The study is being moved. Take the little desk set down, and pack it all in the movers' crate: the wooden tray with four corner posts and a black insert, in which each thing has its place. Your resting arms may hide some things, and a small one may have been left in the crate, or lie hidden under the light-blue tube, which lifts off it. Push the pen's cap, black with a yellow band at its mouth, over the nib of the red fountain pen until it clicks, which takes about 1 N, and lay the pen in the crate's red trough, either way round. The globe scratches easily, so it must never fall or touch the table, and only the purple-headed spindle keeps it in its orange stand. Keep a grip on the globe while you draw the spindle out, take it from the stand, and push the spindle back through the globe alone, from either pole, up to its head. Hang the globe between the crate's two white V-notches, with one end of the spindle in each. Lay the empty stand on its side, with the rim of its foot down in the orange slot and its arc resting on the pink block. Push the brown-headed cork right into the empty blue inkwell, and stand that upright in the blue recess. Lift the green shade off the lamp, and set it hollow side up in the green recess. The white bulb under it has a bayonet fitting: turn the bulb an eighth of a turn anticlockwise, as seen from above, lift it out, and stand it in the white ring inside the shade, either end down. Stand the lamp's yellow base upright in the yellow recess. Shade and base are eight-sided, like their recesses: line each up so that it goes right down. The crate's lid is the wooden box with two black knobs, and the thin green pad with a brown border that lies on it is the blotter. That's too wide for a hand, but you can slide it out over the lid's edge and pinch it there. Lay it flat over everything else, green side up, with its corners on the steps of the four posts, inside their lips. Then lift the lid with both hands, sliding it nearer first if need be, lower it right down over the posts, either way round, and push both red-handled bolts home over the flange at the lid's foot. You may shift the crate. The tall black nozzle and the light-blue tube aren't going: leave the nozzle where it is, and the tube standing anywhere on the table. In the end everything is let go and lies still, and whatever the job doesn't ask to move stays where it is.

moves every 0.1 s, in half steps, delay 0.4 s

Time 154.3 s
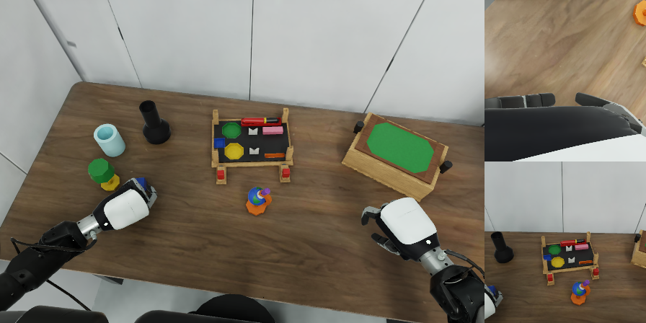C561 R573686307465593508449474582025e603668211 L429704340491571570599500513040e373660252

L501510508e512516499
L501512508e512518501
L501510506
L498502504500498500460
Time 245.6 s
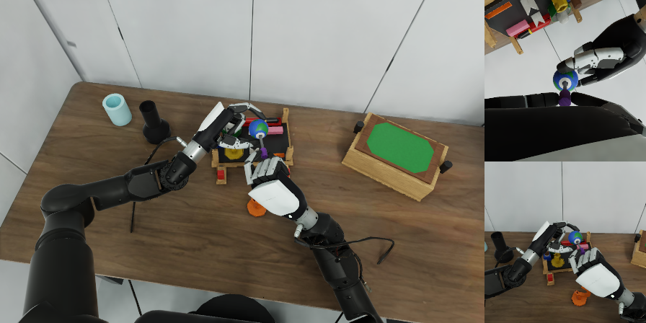C561 R511658342487520597411455498013e565692250 L509663361596503473524445580044e409658310

R502498520
R502500518
R502500518
R502500520
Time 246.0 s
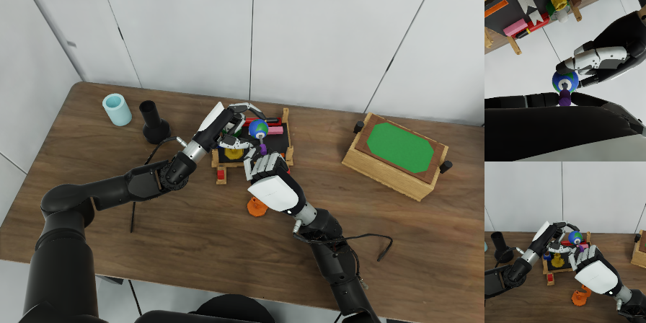C561 R510659345487520597411454497013e563692252 L509663361596503473524445580044e409658310

R502498518
R502498518
R502498520
R502498518e485500512
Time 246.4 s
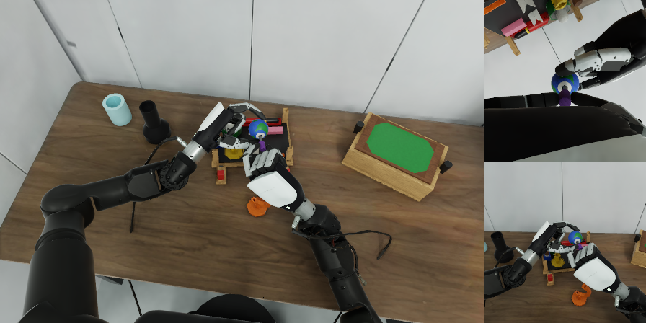C561 R510659348487520597411454497013e563691254 L509663361596503473524445580044e409658310

R504500516e485500508
R508500515
R510502515
R510502515
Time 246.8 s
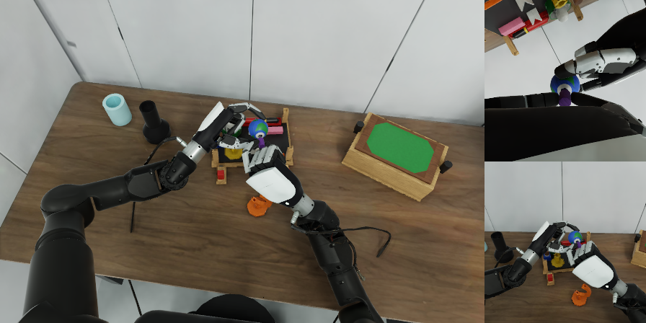C561 R510660350487520597411455497013e562691256 L509663361596503473524445580044e409658310

R510504515
R512504515
R512506517
R500500500500500500493
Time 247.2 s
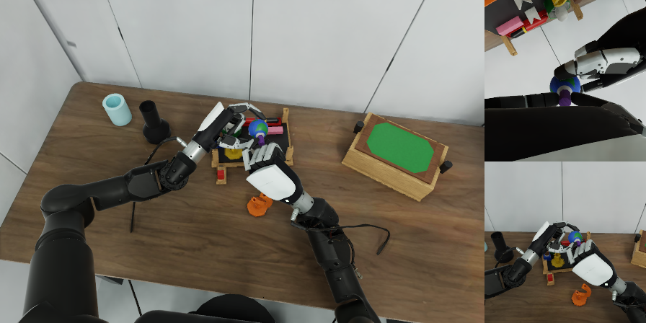C561 R510660352486520597411454496013e560691258 L509663361596504473525445580044e409658310

R500500500 L500498498
L500498496
R502500504
R502500504
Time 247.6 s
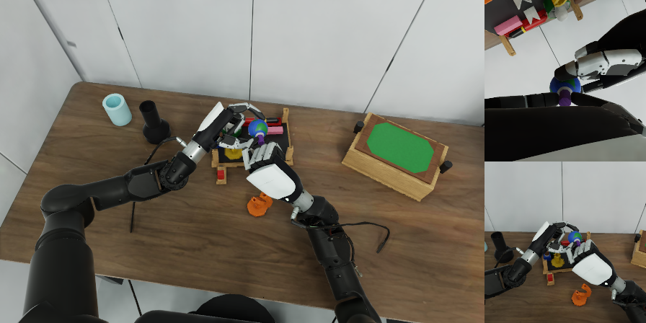C561 R509661353485519597411455495013e560690259 L508663361596504474524445580044e409658310

R502500504
R502502504
R502502504500500500533
R502502502500500500533
R502502502500500500518
R500494498502500500506 L498504504
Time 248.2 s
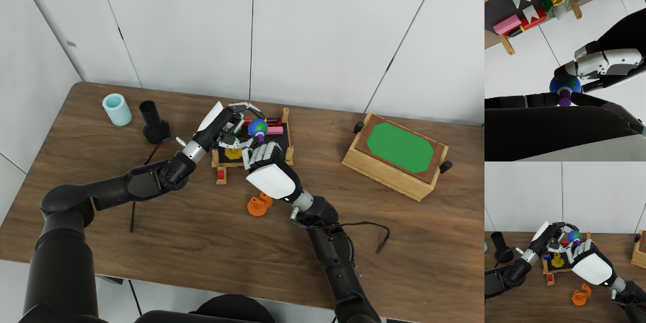C561 R509660352485518597411455495013e560690259 L508663361596503474524445580044e409658310

R500494498 L499504506
L499502506
hold
R507494471 L500502502
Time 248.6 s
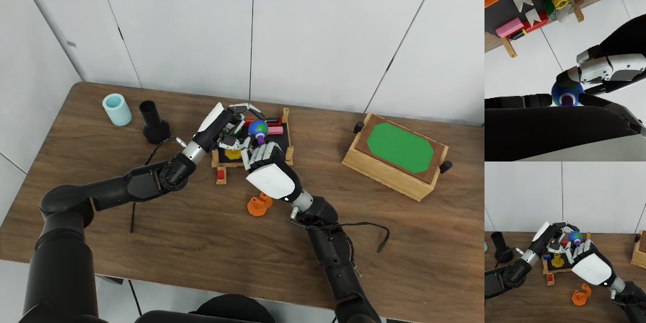C561 R509662353485520597411455496033e560691258 L509663360596503473524445580044e409658309

R516490444498500500500 L500504502
R532502444494500501500 L502524518505512528490
R544514459490502501500 L504544534512522555490
R553518472490502501500 L500548554514524571490
R558518475490502499500 L496546567511522577490e535410558
R554516478494502499500 L495540565509520581490e551410557
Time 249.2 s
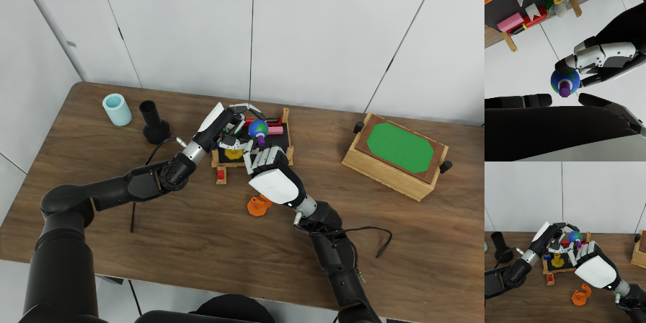C561 R511658347485518597411454495033e562691254 L509664360595506471528446579044e410657311

R550514478 L495536563509516579490
R544514479500498498500 L502530552507510580490
R542512479 L505528546505504582490
R536510482502500498500 L506526534502498570490
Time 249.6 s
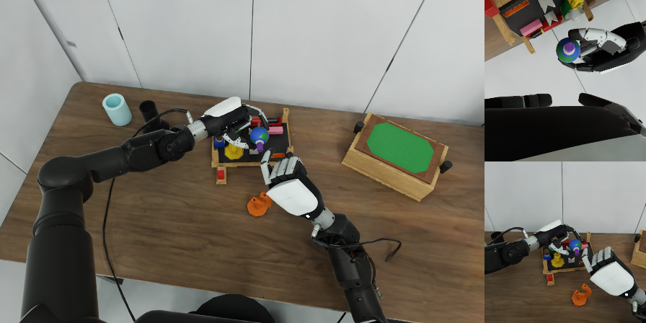C561 R521660342487523596412453499033e569691247 L509678367573551455565466568044e414643320

R534510482504500498500 L509526525502494556490
R528508485 L510528515502496532490
R527510489502500498500 L509528507501498512490
R521508490 L504526502
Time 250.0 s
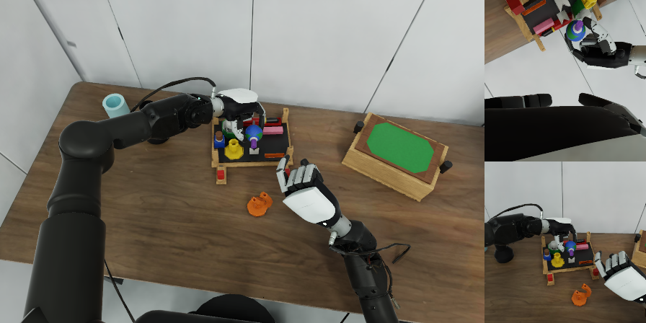C561 R530661338486522596412453498033e575690242 L506689376528583452576512564044e431628328

R517508490502498498500 L496522502
R513506492 L496514502
R509506495 L498510502
R506504495 L502506502
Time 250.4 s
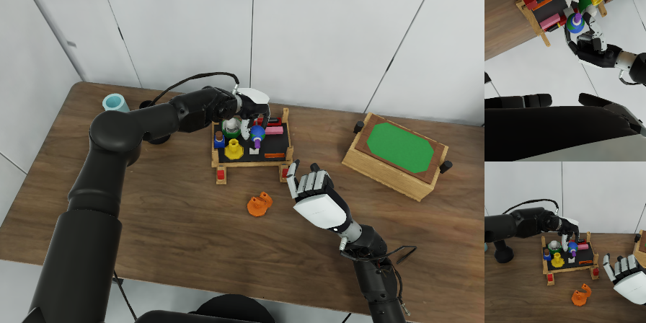C561 R534662336486520597411454497033e578689239 L509693378517587453573521565045e441625330

R504504496
R502502498
hold
hold
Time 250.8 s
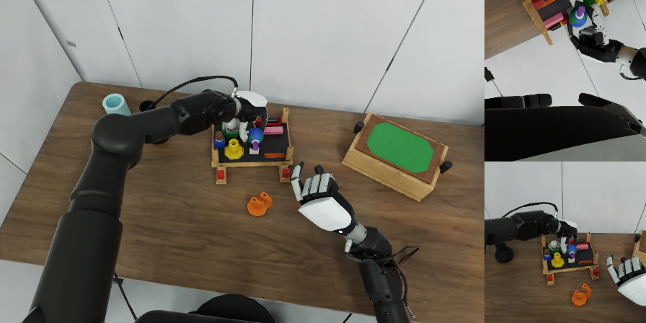C561 R536662335485519597411455496033e579688239 L508696378516587453572522566045e442627330

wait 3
L498508500
L496514502498500500490
L496518500
L496518500496500500490
L496518500
L498512500
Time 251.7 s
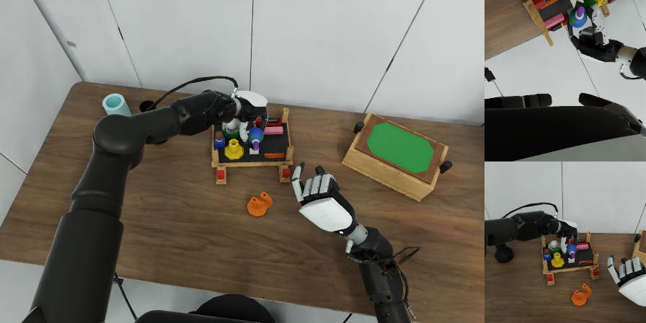C561 R537663335485520597411455496033e580688238 L508697379517587453572522566045e442628329

L500512500
L500510500
L500508500
L500504498
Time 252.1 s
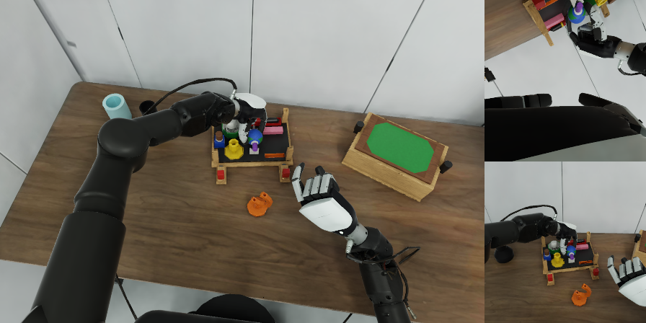C561 R537663335485520597411455496033e580688238 L507700379517586452572522566045e444630329

hold
hold
hold
L500502498500500500529
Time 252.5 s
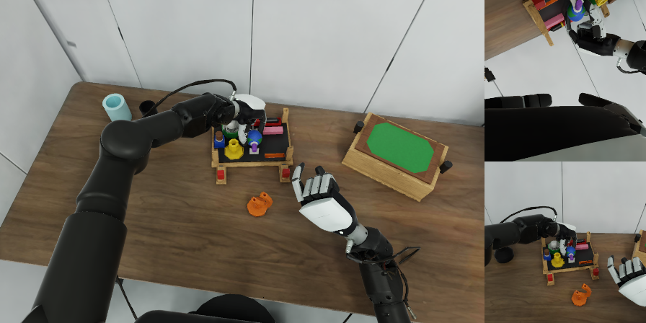C561 R537663335485520597411455496033e580688238 L507701379517586452572523566045e444631329

L500502498500500500529
L500502500500500500520
L498500500500498500507
L500500500500500500505
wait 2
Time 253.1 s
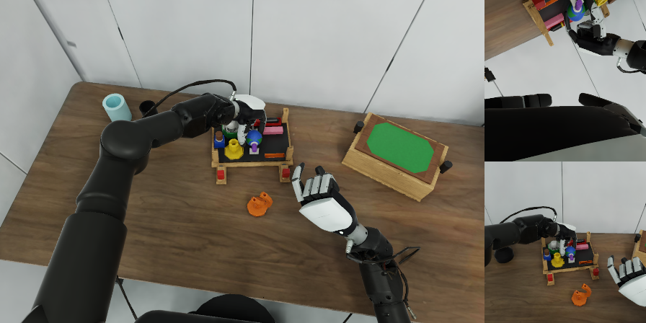C561 R537663335485520597411455496033e580688238 L507701379517586452572523566058e444631329

L497478512
L493456523
L501434508510516485465
L511418491523530469465
L507436437530542460485
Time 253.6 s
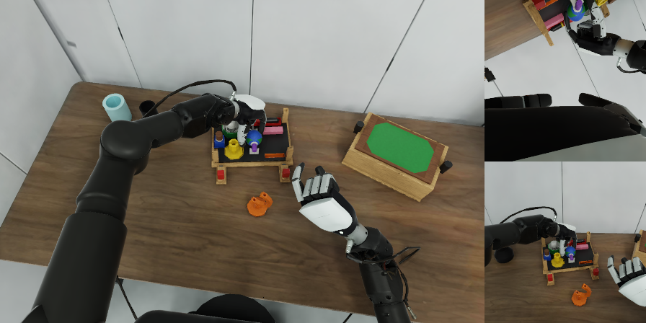C561 R537663335485520597411455496034e580688238 L507701379516586451572523565059e443630329

L502458395532546460500
L495476366535542458500
L488486360537536456500
L483486365541528451500e395576441
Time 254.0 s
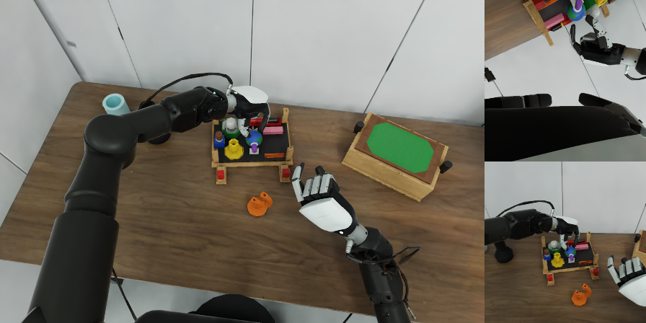C561 R537663335485520597411455496034e580688238 L510688377523589461585501552030e433628328

L480488373544524449500e412592434
L477496382541524451500
L474502392541526457500
L483522421533524474500
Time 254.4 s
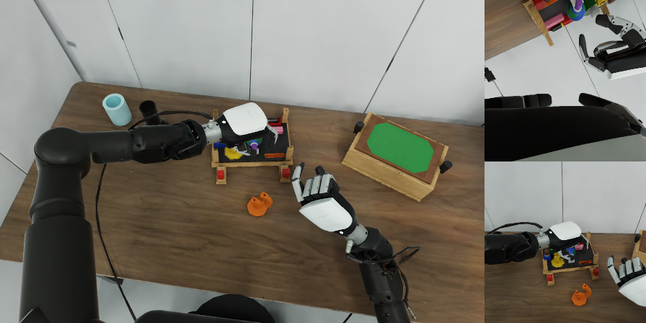C561 R537663335485520597411455496034e580688238 L511681352542589482590461518030e413634322

L494538446525520489500
L506538479514510498500
L515528494
L512516501
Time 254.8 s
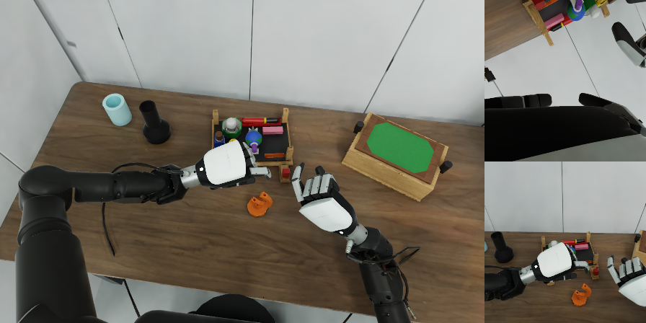C561 R537663335485520597411455496034e580688238 L508678331567574498573434483030e404647313

L506506501
hold
hold
hold
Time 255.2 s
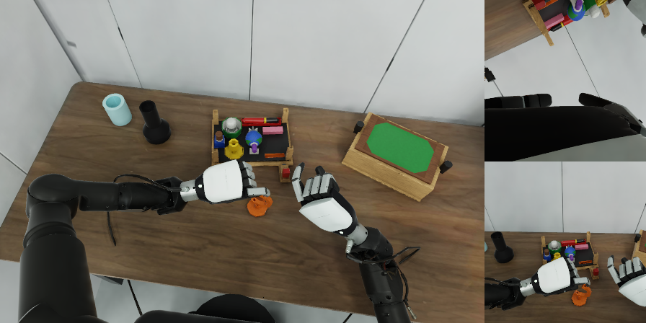C561 R537663335485520597411455496034e580688238 L510684328567574499572435476030e405651312

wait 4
L506508499
L510512499
L512514499
L512514499
L508510499
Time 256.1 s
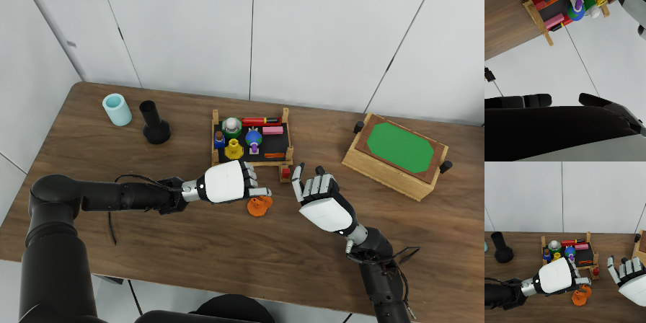C561 R537663335485520597411455496034e580688238 L510685328567574499572435476030e406652312

L508510499
L510510501
L508510501
L504504502500500500471
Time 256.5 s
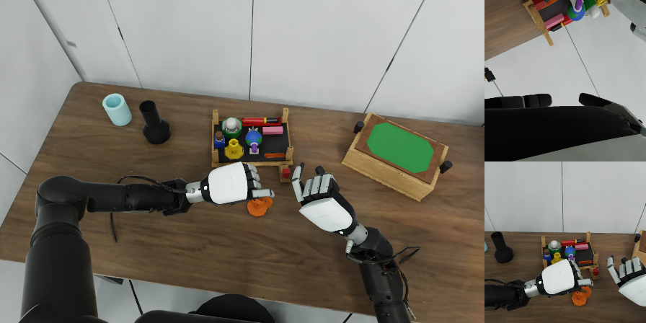C561 R537663335485520597411455496034e580688238 L512687328567574499572435476030e408654312

L502502500500500500471
L500502500500500500494
L500502500500500500494
L500502502500500500494
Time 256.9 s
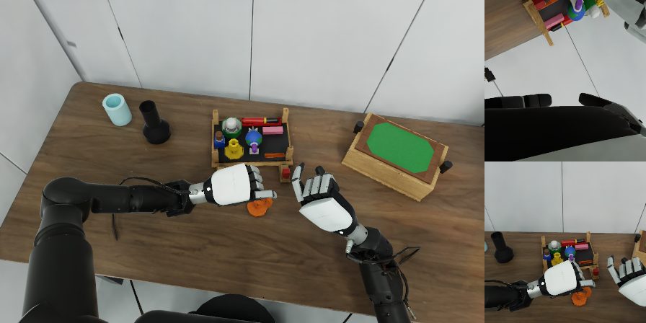C561 R537663335485520597411455496034e580688238 L514688328568574499571434476021e410655312

hold
hold
hold
hold
R485492514481494512492 L500476504496498500494
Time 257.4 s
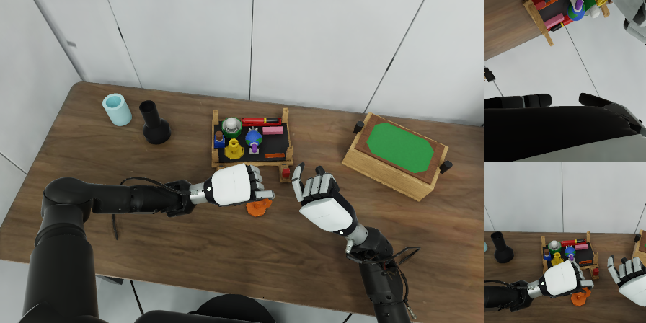C561 R537663335485520597411455496034e580688238 L514688328568573499571434476011e410655312

R473482527463488524492 L501452506492498503494
R457470533452482524500 L501448524471490507494
R450458536450480522500 L503446542451484510494
R448454534447480512500e546458587 L502454550443482511494
R446454534446480502500e558440606 L502458550441484511494
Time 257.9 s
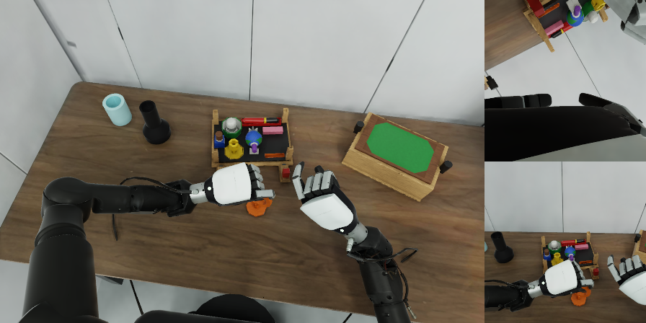C561 R536663336482529594414449499034e580688240 L514687328566575498573435478011e410654312

R447456530448480484500 L502460550439488509494
R445456528449480476500 L500456550439490509494e506464519
R448450524454482467500 L498450555439492509494e510460519
R452448524457486459500e530352654 L496442555438494507494
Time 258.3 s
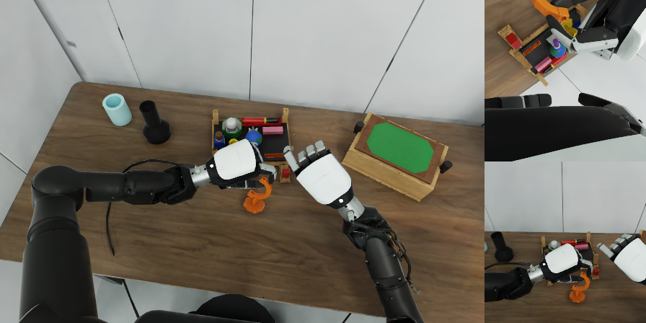C561 R528658343464560571424437514033e584683252 L514682336561576477579440513011e408647315

R458448519464490452500e519330647 L496436551438500505494
R468450518469492443500 L497432547438502501494
R471450511471496441500 L497434543439502497494
R471448509475500442500 L498440534441502495494e536496514
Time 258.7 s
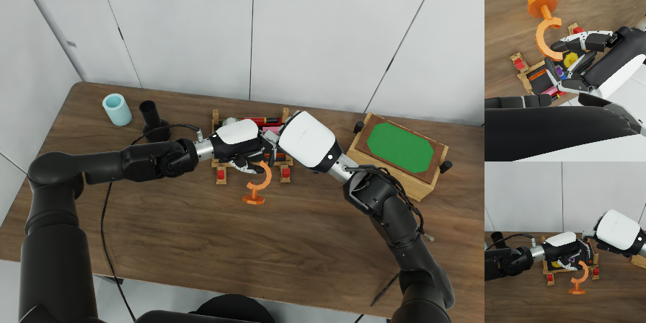C561 R517654346468588534413458526033e590667276 L513676344558561445581462544011e410640319

R472460503480500450500e442352575 L497450528449502494494e533510508
R478478500485500455500e448370552 L499458522453500491494
R494498505495500470500 L502472514467500492494
R500508504501500488500 L501484510479500494494
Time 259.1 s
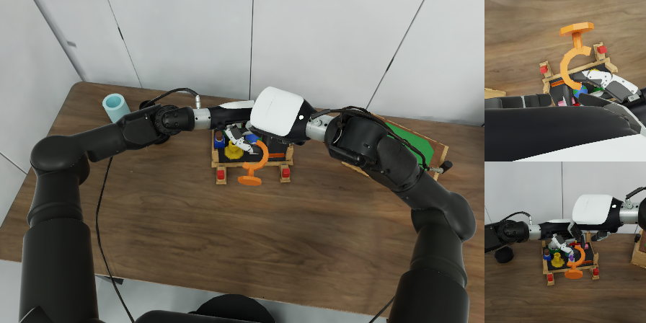C561 R512648347508600504404506528033e587635300 L511665352556525421583491555011e415634323

R502510500e504480500 L502488504489500495494
R502506500e506482499 L504492502
R504500502 L504492500
R498494504 L504492500
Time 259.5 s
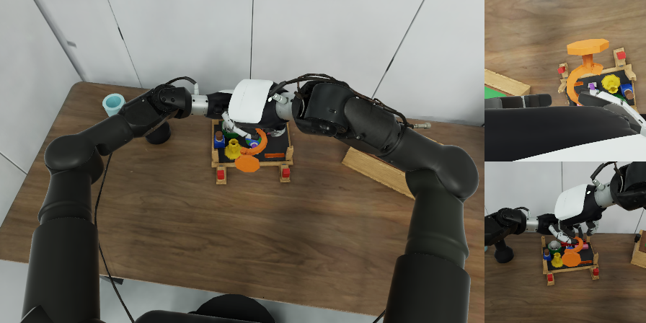C561 R510646347526597498407526527033e580619309 L510659355556504417583501556011e419635324

R498496502 L502492500
R498496502 L504492498
L502494498
L502496500
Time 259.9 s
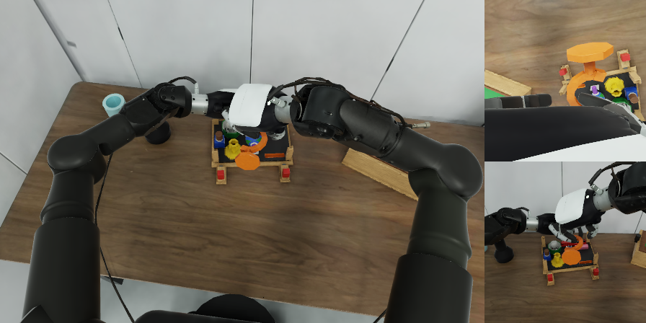C561 R510648347528596497408528527033e581618308 L510659356556502417583502556011e420636325

hold
hold
hold
hold
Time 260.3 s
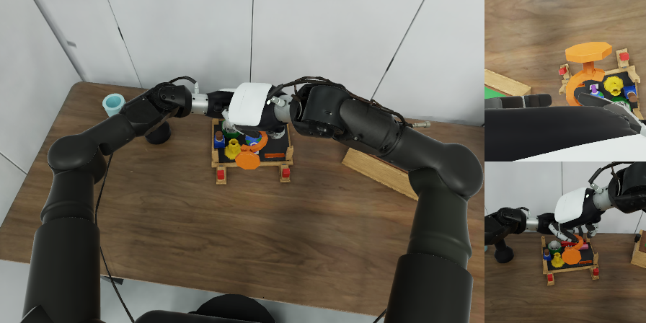C561 R510647347527596497408527527033e581617308 L510659356557501418582502557011e420636325

R500514498500502496500
R500522498497502494500
R502526498497502494500e500482500
R500524496497502494500e502474500
R502518498499502494500
R506512499
R506512499
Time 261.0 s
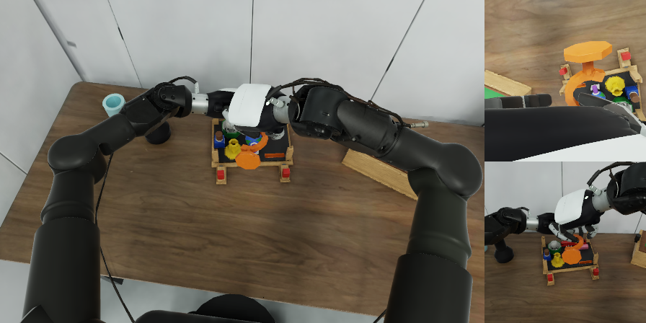C561 R509651347529596496408529528033e580617309 L510658356556500417583501556011e421636325

R508516499e509486495
R506514499e510480497
R510510501500500496471
R504500502500500498471
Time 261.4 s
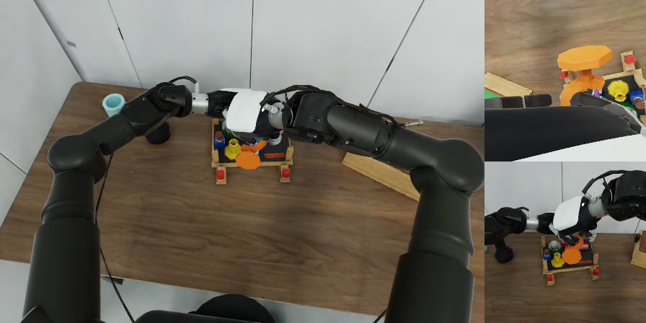C561 R510653347531595495409531528033e580614309 L510658356556501417583501556011e421636325

R502498500500500500492
R500498500500500500492 L498504500
R502500500500500500492 L498504500
hold
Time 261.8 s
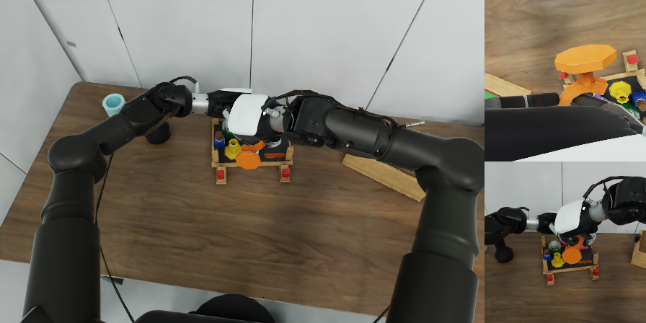C561 R510655347532595495410532529014e581613308 L511658356556500417583501556011e421636325

hold
hold
hold
L500502500500500502523
L500500500500500502523
L500500500500500500512
L500500498500500500505
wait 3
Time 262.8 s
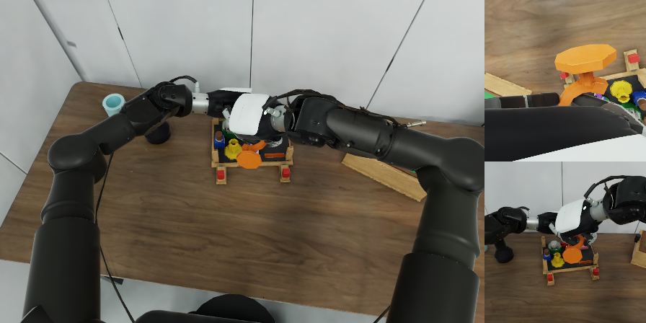C561 R511655347532595495410532529014e582613308 L511658356556500417583501556020e421636325

hold
hold
hold
hold
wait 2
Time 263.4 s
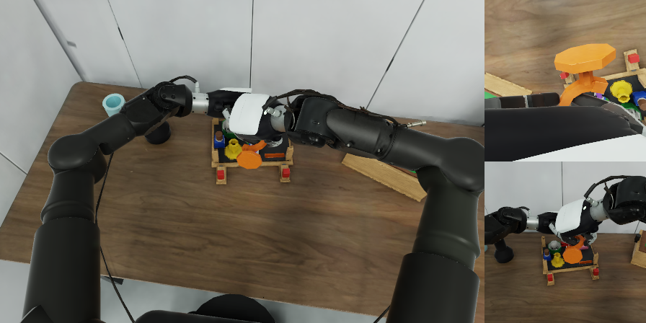C561 R511655347532595495410532529014e582613308 L511658356556500417583501556020e421636325

hold
R498496500 L484502522498498500500
R498492500 L467506542
R498490504 L455526543494488501500
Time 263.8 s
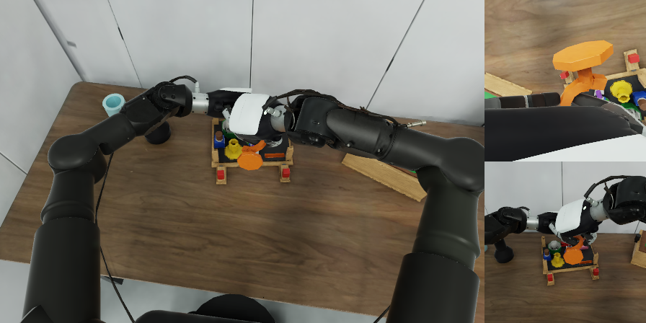C561 R511655347532595495410532529013e582613308 L511658356556500417583501556020e421636325

R499488508500500502493 L451540532488480501500
R514518539504502514493 L446550500486482498500
R530550567505506526493e536550480 L437560479485482496500
R552586585505510528493 L438550455489490493500
R564606587507510523493 L441538438493498493500
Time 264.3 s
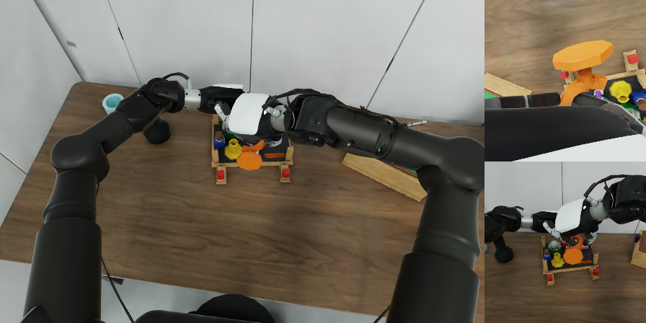C561 R511655347531595495410532529013e582613308 L505661362560499420580504560021e420637324

R564612581510506521493 L446522430501504492500e429538446
R563612579514502517493 L447516427505506493500e433536443
R562608567511498511493 L452510429503506494500
R557602558511494507493e478530504 L454514431504506500500
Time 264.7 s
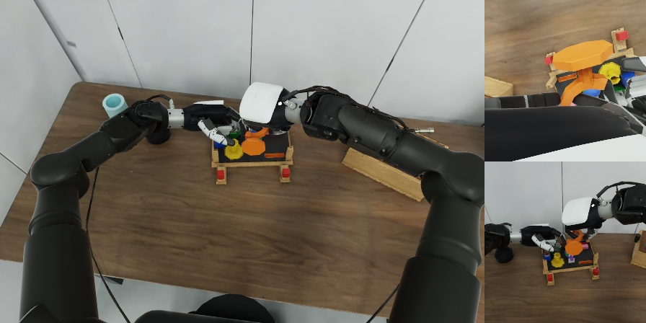C561 R516664363513599503406511531013e586623305 L494671355566492425575506566021e408643317

R539588538506496503493e473516511 L459512440506506501500
R529582523504498496493 L464508446506508503500
R509558511 L469508453504506504500e468508465
R498546500 L473504459504506504500e472512467
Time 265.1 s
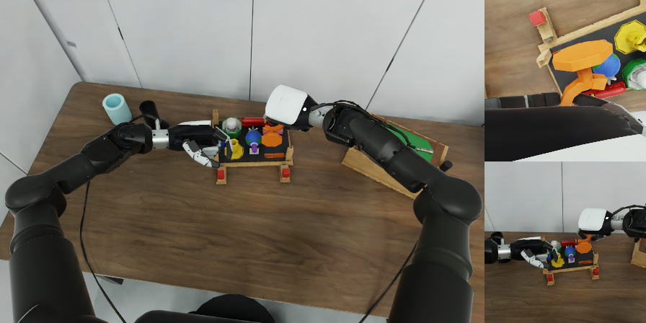C561 R528683378502599515405498530013e587634302 L486674342562493422578502562021e397648308

R496534496e485500508 L478504466
R498524496e487492510 L481504472500504502500
R504516500 L486504479
R499500506 L488500487502502502500
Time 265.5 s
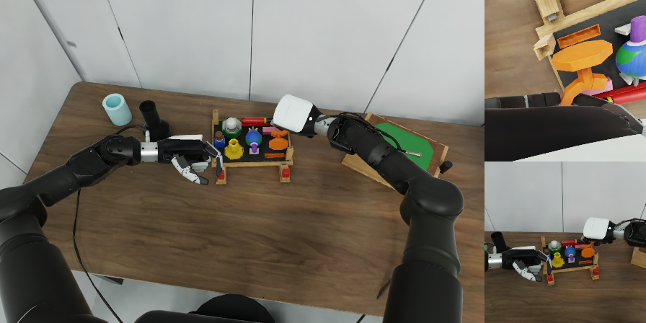C561 R531694382504598517404499529013e583637303 L480675334559498419581501559021e391648303

R497496506 L493500493
R497496506 L496500496e497508492
R496496504 Le499510494
R496494504
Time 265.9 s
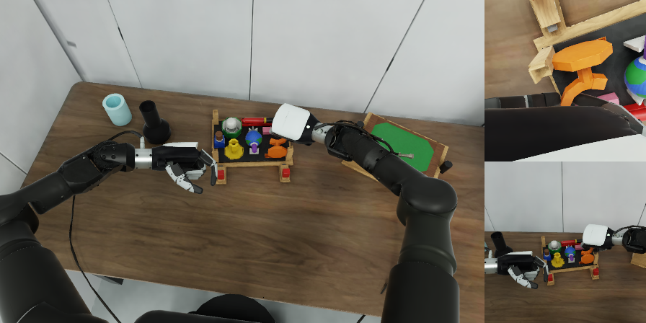C561 R531700380505599515404500528013e581638304 L478675329557499418582502557021e387648299

R496494502
R498494502
R498496502
hold
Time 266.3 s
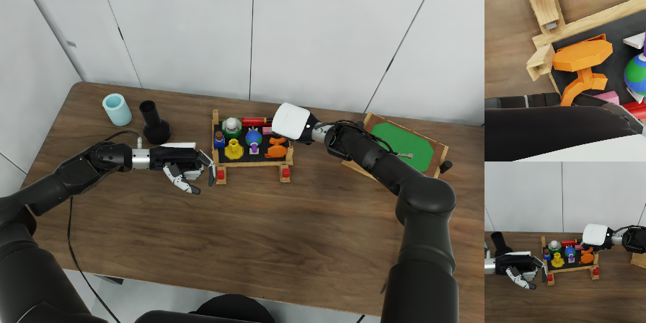C561 R531700380505599515404500529013e581638304 L476675329557501418582501557021e387648298

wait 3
R498502502496504504493
R498506502495506507493
R498510500
R500514496
R497514494e494492505
R499514494e495490507
